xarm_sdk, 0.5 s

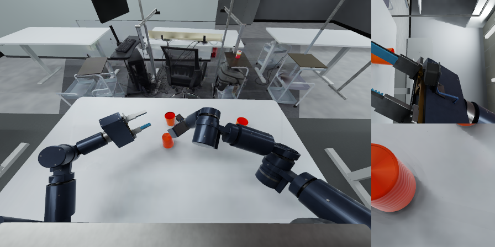R 547 40 142, 44 38 -81, 65 -76 0, 87. L 526 180 233, 57 -82 -1, 0 -1 100, 82. Base. Head 0 52. Camera 153 0 675, 62 0 -79, 0 -100 1
right.set_servo_cartesian([547.4, 39.6, 142.2, -180.0, -35.4, 40.7])
right.set_gripper_position(799)
left.set_servo_cartesian([525.8, 179.9, 233.3, 90.4, -0.2, 34.8])
left.set_gripper_position(753)
base.move(0.0, 0.0, 0.0)
head.move(0.0, 52.0)

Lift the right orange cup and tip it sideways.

right.set_servo_cartesian([578.0, -90.7, 141.6, -180.3, -35.3, 28.2])
right.set_gripper_position(794)
left.set_gripper_position(751)
head.move(0.0, 51.8)
